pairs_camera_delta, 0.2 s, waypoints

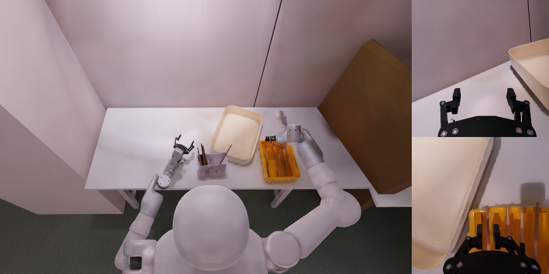R 347 18 1273, -15 10 98, 99 6 15, 16. L -108 18 1258, 39 -81 43, 90 44 2, 69. Camera 1206, 0 -54 -84

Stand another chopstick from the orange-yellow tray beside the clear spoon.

R: position x=+0 y=+4 z=+11 rotation rx=+0.1 ry=+0.1 rz=+0.2 grip=-1
